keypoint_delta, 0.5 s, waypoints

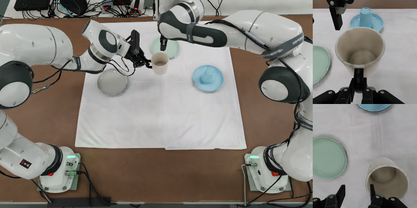R 18 779 646, -9 99 4, -10 4 -99, 49. L -68 848 587, 66 75 0, 1 0 -100, 17. Camera 1018, -2 93 38, 100 2 0

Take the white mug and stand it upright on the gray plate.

R530409491503502535499499455 L366518487501500519501500485
